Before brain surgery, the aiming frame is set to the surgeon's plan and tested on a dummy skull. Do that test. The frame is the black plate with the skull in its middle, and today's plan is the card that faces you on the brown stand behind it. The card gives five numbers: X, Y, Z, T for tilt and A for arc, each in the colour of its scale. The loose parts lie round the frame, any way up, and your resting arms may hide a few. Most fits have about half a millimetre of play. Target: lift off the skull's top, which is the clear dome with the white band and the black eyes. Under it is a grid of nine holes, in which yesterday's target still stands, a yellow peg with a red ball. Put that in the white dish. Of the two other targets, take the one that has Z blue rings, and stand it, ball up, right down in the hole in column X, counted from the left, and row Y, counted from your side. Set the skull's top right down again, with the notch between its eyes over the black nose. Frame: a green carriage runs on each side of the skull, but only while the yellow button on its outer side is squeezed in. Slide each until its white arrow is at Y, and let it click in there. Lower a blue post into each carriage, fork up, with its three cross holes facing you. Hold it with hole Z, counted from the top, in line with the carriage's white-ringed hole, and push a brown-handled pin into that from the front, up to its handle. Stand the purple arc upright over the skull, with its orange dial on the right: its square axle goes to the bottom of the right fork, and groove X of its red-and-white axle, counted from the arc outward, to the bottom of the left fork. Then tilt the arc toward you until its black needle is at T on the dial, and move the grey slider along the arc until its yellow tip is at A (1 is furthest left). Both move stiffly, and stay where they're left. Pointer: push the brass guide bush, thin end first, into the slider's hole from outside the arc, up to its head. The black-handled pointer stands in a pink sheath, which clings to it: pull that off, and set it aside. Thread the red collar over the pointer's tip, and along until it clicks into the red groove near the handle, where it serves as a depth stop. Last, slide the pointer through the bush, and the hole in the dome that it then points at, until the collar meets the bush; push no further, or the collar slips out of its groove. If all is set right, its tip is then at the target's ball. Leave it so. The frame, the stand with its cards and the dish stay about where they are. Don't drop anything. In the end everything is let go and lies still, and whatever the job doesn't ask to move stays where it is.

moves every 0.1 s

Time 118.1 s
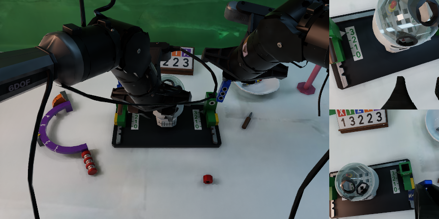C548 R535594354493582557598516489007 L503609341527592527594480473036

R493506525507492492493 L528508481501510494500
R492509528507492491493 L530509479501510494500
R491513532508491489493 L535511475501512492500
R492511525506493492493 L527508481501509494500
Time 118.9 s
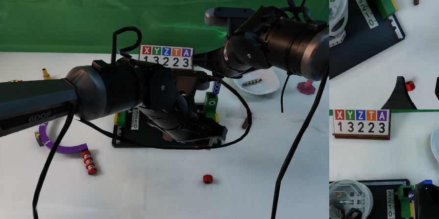C548 R533601365499578563600502499007 L522613328546586522582468453036

R496511505502497499493 L529515487504507494500
R496508503 L533517488506508493500
R497506502 L536517489508508493500
R497506502 L540514492511508492500
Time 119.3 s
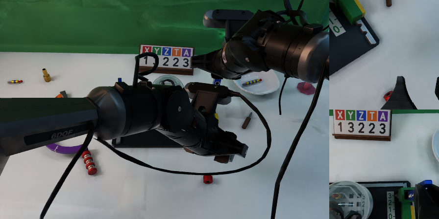C548 R533601366498577564600502500007 L533616324556580523574465443036

R497506502 L542510497514507492500
R498506501 L532508500512504494500
R499504500 L531504505514502494500
L534500510518501494500
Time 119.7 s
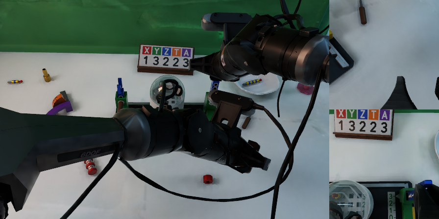C548 R532603366498577564600502501007 L545617324564571531568468434036

L537499518521499494500
L536499522522496494500
L528502528521491496500
L521506531520488497500
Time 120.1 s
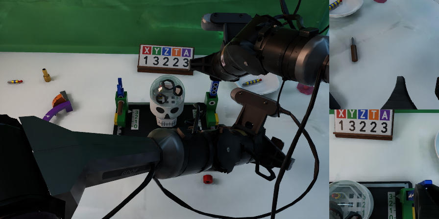C548 R532603366498577564600502501007 L557615331566556549569479431036

L511512534519484500500
L504517535517481502500
L496522532513481504500
L491523527509482504500
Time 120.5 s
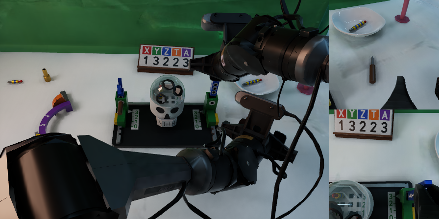C548 R532603366498577564600502501007 L558619342555546570582490443036

L490522522507485504500
L490520516505488504500
L491518511504490504500
L492516507503492504500
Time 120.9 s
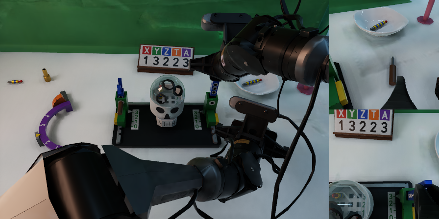C548 R532603366498577564600502501007 L555624347543543579589495454036

L493514505502493504500
L494513504502494504500
L494513504502495503500
L494513504501495503500
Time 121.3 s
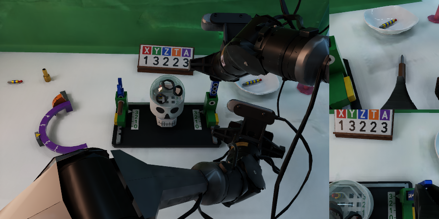C548 R532603366498577564600502501007 L554626349537543582591498460036

L494513504501495503500
L496511502501497503500
L497509500501498503500
L498507499
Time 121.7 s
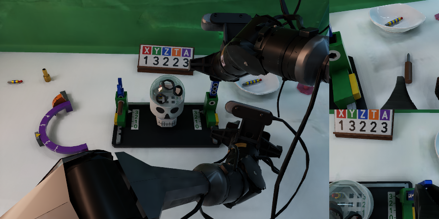C548 R532603366498577564600502501007 L552628350534543584593499463036

L499506499
L499507499
L499507499
L499506499
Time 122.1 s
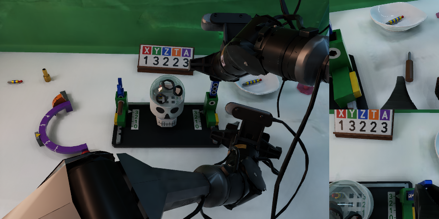C548 R532603366498577564600502501007 L552629350533543584593500463036

L500503499
hold
hold
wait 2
L502505509
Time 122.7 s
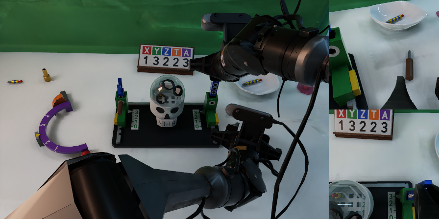C548 R532603366498577564600502501007 L552629350533543584593501463036

L504509518
L505511522
L505512523
L503509519
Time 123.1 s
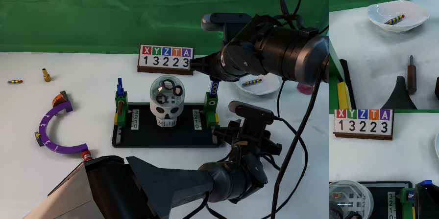C548 R532603366498577564600502501007 L555632355533542585593501463036

L503507514
L501504508
L501502504
L500501502
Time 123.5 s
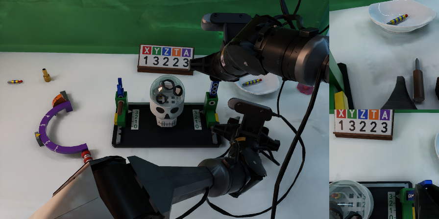C548 R532603366498577564600502501007 L555633358532542585593502464036

L500501502
L500501502
L500501501
L499501501499500500463
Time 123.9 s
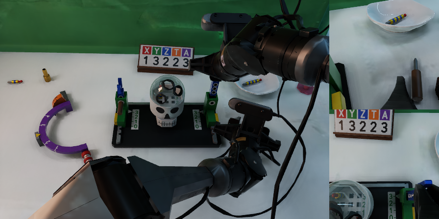C548 R532603366498577564600502501007 L556634358533543584593501463029

L499501501499500500463
L499500501500500500479
L500500500500500500490
L500500500500500499490
